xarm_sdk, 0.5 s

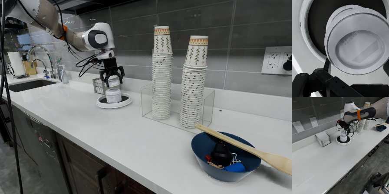R 729 126 123, 5 -5 -100, 96 -29 6, 85. Camera 130 -571 358, 75 57 -34, 59 -80 -5
arm.set_servo_cartesian([729.2, 125.8, 123.4, 176.4, 1.9, 73.2])
arm.set_gripper_position(824)

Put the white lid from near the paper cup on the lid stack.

arm.set_servo_cartesian([733.5, 130.4, 115.4, 177.1, 1.5, 73.5])
arm.set_gripper_position(801)
